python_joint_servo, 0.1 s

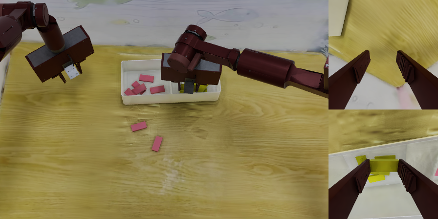R joints 4 95 -21 -62 -76 -73 68, 552 -70 46, -1 0 -100, 7 100 0, 44. L joints 150 -94 -85 -74 -8 -47 -32, 552 272 112, 0 1 -100, -59 80 0, 45. Camera 67 -14 1143, 35 1 -94, 3 -100 0
right.servo_j([0.067, 1.661, -0.371, -1.079, -1.318, -1.277, 1.186])
right.gripper.move(0.044)
left.servo_j([2.615, -1.643, -1.491, -1.284, -0.138, -0.819, -0.562])
left.gripper.move(0.045)

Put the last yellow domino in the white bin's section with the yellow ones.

right.servo_j([0.068, 1.655, -0.371, -1.093, -1.325, -1.269, 1.191])
right.gripper.move(0.037)
